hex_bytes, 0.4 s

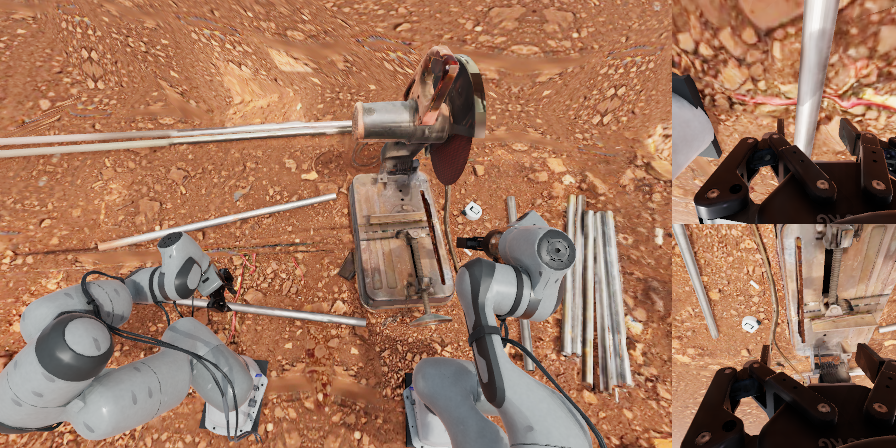R 394 858 422, 2 88 47, -100 0 4, 87. L -324 1189 362, 28 94 -20, 11 17 98, 60. Camera 1249, 2 87 48, 100 -2 0

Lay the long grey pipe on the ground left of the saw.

8008008008008008000197FD80E97180380380B544
